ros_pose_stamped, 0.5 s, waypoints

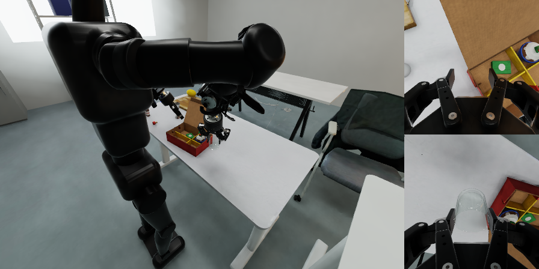R 315 -191 149, 29 17 -94, -46 89 2, 51. L 369 151 118, 46 -24 -85, -36 -93 6, 62. Camera -128 -590 602, 55 60 -58, 74 -67 1
right_pose: {position: {x: 0.3153, y: -0.1909, z: 0.1486}, orientation: {x: -0.231, y: 0.958, z: 0.049, w: 0.165}}
right_gripper: {position: 0.0514}
left_pose: {position: {x: 0.3692, y: 0.1505, z: 0.1175}, orientation: {x: 0.948, y: -0.167, z: 0.259, w: 0.080}}
left_gripper: {position: 0.0619}

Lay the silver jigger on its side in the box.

right_pose: {position: {x: 0.3013, y: -0.0494, z: 0.1476}, orientation: {x: -0.223, y: 0.959, z: 0.058, w: 0.163}}
right_gripper: {position: 0.0106}
left_pose: {position: {x: 0.3953, y: 0.3240, z: 0.0991}, orientation: {x: 0.903, y: -0.159, z: 0.392, w: 0.078}}
left_gripper: {position: 0.0612}
